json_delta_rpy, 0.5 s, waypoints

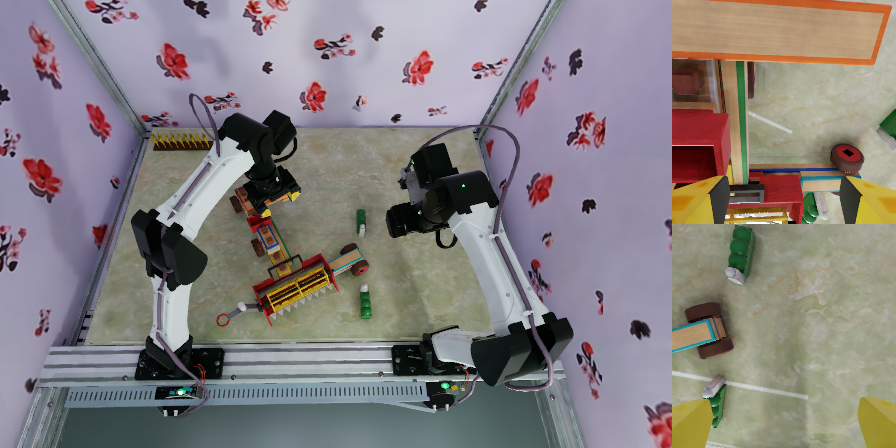R 256 -238 229, 30 7 -95, 22 -98 0, 75. L 332 68 189, -1 -14 -99, 54 -83 11, 57. Camera -121 -44 912, 48 -3 -88, -2 -100 2

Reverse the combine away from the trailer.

{"right": {"position": {"x": 0.0, "y": 0.0, "z": 0.1}}, "left": {"position": {"x": -56.9, "y": 18.2, "z": 9.3}, "rotation": {"roll": 13.6, "pitch": -11.3, "yaw": -3.8}}}
